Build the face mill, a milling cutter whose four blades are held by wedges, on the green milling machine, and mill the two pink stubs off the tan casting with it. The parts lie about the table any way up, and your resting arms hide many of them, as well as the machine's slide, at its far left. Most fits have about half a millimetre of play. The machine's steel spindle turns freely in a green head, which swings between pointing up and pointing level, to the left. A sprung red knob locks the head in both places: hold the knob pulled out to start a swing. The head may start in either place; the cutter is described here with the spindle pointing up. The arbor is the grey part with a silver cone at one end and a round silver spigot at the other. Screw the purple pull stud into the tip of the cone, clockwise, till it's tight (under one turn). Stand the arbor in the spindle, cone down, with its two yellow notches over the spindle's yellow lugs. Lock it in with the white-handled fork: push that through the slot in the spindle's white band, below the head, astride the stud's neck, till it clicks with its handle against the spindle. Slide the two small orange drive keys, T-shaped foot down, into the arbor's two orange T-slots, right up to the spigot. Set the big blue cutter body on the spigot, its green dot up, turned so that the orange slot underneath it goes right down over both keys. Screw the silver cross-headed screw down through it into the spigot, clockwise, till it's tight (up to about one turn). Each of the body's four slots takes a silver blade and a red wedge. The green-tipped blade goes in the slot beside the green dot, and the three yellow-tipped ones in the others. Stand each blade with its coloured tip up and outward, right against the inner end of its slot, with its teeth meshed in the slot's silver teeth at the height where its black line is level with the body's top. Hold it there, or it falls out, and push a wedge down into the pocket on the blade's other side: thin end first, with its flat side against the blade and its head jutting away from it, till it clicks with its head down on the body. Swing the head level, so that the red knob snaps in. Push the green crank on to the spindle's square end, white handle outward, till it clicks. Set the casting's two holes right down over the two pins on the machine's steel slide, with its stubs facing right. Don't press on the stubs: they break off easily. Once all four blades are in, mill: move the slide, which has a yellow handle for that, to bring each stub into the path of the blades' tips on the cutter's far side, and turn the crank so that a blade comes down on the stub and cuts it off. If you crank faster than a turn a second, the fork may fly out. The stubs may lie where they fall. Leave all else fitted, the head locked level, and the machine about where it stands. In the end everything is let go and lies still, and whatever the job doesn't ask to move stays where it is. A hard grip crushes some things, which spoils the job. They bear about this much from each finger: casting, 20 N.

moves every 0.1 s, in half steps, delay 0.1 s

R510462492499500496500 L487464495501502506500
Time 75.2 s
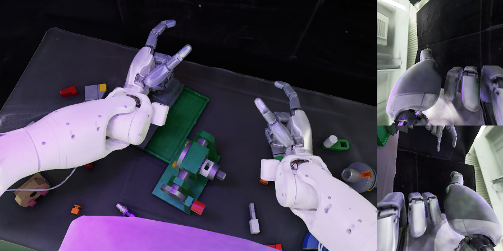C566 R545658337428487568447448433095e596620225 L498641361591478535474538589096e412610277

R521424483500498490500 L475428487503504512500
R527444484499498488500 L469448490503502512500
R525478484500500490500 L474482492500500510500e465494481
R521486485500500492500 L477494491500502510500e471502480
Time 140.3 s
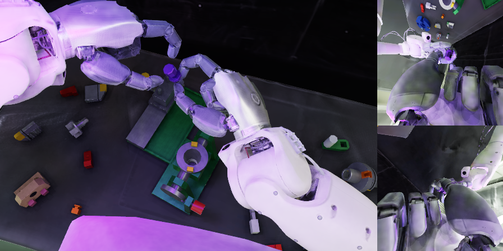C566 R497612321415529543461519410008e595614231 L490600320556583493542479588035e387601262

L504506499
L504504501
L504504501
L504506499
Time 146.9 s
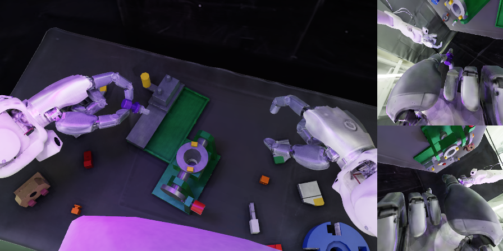C566 R543635309439573530475518405050e612598203 L473626316589545493511495599015e373591241

R523514495498500492500 L520486506
R523514495496500491500 L520486506
R524514497496498491500 L522484505
R524514497498498492500 L522484505
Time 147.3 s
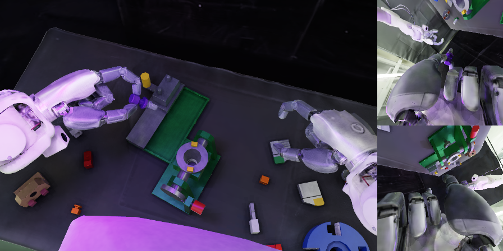C566 R547638308443577528476517404050e613597202 L476623317589544493511495599015e374594242

R523514495498500492500 L520484506
R523516495496500493500 L520486506
R521514495496500493500 L521486503
R523514495498500490500 L521486501
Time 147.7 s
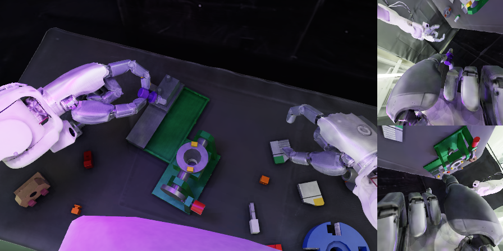C566 R553641307447581526478516404050e613597200 L481620318589544493511495599015e376599244

R523514495498500490500 L521486501502502502490
R523514495496498493500 L521486501
R523514495496498493500 L521484501500502502490e507504515
R523514495498500492500 L522484499e510504516
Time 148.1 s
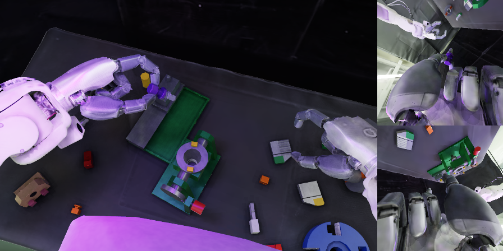C566 R558644305453585523480515403050e613596199 L486617319589545492512494599015e378602247

R523514495498500492500 L523482501502502502490
R523514495496500493500 L521488501
R524514497496500493500 L511492502
R524514497498498490500
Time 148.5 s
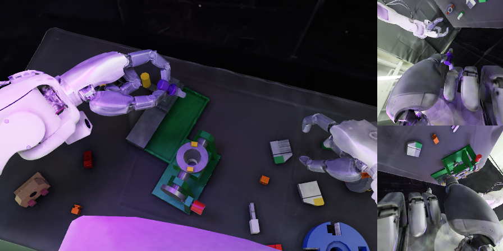C566 R563647304457588522481515403050e614596198 L490614319588546491513494599015e380603250

R523514495498498490500
R523514495496500493500
R523514495496500493500
R523514495498500492500
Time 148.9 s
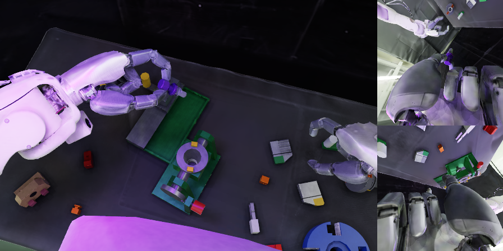C566 R567650304462591519483514402050e614595197 L490614319588546491513494599015e380603250

R523514495498500492500
R521514495496498493500
R521514495496498491500
R521514495498500490500
